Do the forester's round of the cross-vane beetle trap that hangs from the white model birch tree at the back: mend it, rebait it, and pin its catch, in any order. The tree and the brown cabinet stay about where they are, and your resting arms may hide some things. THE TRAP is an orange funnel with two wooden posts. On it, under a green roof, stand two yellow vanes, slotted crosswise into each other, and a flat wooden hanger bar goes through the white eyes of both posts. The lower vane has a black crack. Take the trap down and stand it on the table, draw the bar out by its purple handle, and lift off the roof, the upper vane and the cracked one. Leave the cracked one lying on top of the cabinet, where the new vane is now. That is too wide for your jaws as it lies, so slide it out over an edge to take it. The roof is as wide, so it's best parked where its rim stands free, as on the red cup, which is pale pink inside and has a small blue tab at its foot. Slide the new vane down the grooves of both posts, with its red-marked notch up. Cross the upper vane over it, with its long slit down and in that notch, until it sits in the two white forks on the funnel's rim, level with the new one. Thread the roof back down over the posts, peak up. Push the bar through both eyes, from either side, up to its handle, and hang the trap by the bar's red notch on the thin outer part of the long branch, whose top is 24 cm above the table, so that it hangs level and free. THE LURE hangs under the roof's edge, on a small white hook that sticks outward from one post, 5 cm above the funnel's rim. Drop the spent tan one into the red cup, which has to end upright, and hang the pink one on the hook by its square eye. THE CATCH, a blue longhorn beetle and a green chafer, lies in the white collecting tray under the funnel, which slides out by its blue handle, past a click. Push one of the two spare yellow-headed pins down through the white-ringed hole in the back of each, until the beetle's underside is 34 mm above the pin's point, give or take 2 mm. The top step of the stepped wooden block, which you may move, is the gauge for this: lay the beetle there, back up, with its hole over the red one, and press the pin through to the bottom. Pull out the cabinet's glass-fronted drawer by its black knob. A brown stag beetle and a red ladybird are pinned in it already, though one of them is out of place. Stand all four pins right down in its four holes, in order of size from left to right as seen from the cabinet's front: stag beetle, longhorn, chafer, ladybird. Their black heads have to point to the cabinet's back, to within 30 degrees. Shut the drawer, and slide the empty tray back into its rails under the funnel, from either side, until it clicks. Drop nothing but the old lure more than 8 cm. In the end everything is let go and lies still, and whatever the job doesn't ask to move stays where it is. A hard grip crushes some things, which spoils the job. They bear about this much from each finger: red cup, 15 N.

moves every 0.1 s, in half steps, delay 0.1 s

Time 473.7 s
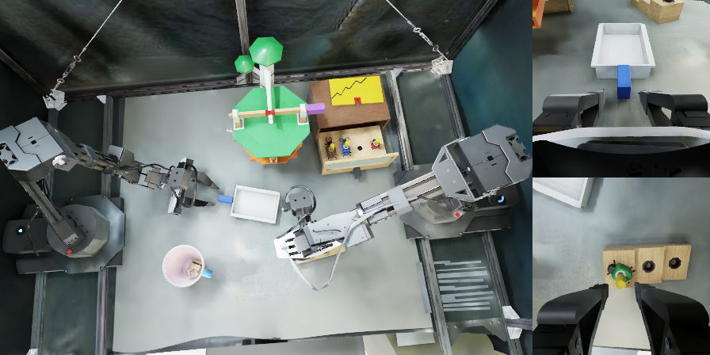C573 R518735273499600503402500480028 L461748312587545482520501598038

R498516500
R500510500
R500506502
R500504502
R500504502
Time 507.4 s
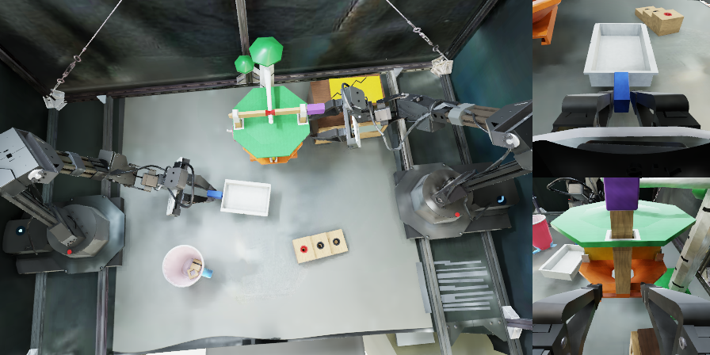C573 R521718348406535494506499400041 L460741311589544489512501599016

R492482505503500506500 L440498507496480500490
R492482503503500506500 L441500515496480500490
R492482503503500506500 L431498520498476500490
R492480503503500506500 L430500524498474502490
R492480503501500508500 L445500539496476502490
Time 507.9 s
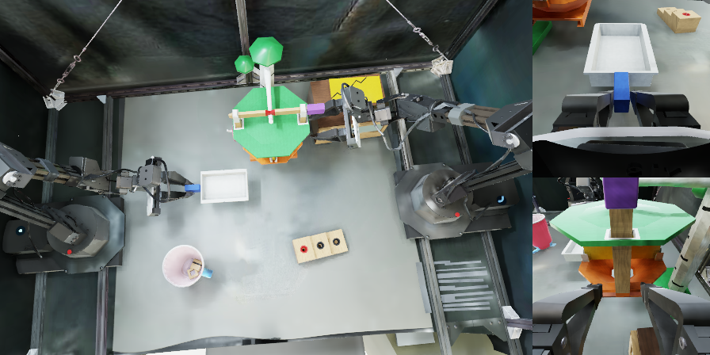C573 R521718349407535494506499400041 L446739316590543504495502600016

R492480503501500506500 L457500554496478502490
R492480503501498506500 L461500564496478502490
R492482501503498506500 L474500571496482500490
R490478505503500508500 L488498573496488498490
R490480505503500508500 L493502563494492499490
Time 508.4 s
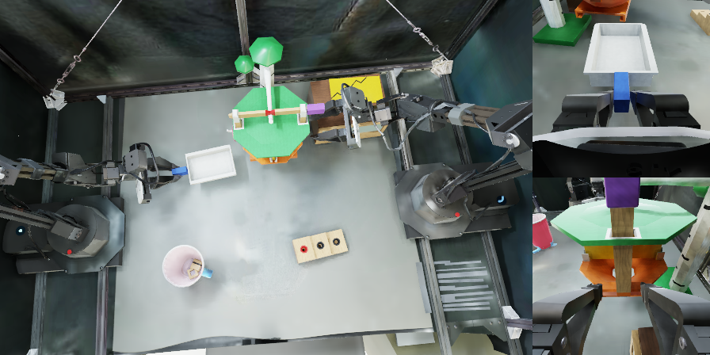C573 R521718348407535494506498400041 L438738328588544517480502598016

R490480505503500508500 L499508552494494499490
R492480505503500506500 L504512542496496498490
R492482505503500506500 L503512532
R492482501503498506500 L506514522496496498490
R492480503503498506500 L509518513
